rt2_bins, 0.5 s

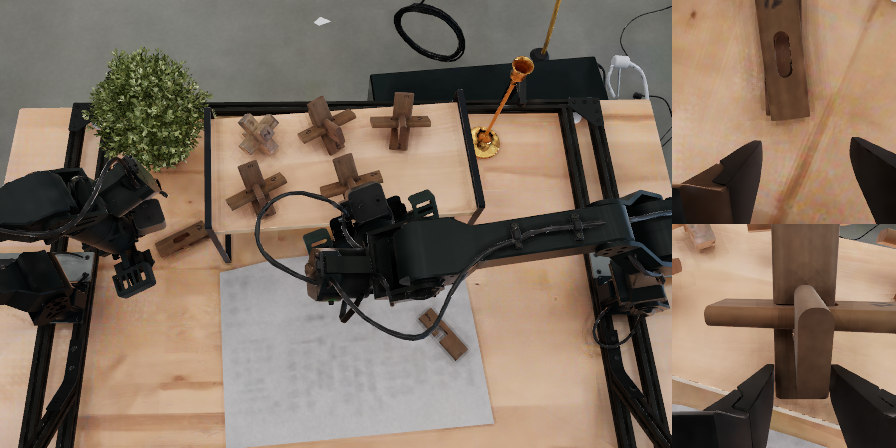R 96 -18 186, 73 22 -64, 34 -94 6, 28. L 79 323 66, 8 -17 -98, -93 -37 -1, 45. Camera -201 26 926, 35 -2 -94, -2 -100 1

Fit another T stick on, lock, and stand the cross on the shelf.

0 132 129 125 129 126 123 255 133 129 125 128 129 138 107
